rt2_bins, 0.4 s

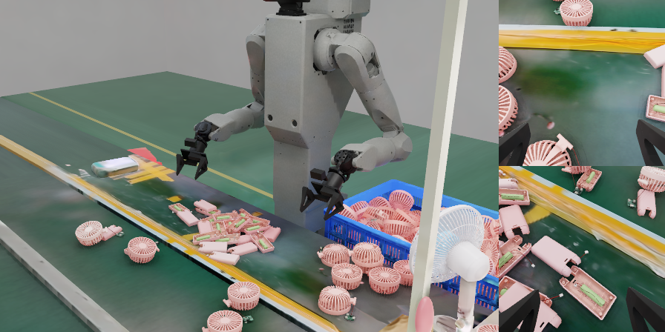R 430 -223 142, 75 32 -57, 45 -89 9, 72. L 418 364 160, 80 1 -60, -1 -100 -3, 89. Base. Head 21 62. Camera 1730 1279 895, -70 -63 -34, -67 74 0

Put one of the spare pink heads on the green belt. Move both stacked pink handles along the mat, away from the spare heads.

0 122 138 117 114 151 178 50 117 174 130 127 154 125 2 128 128 128 128 128
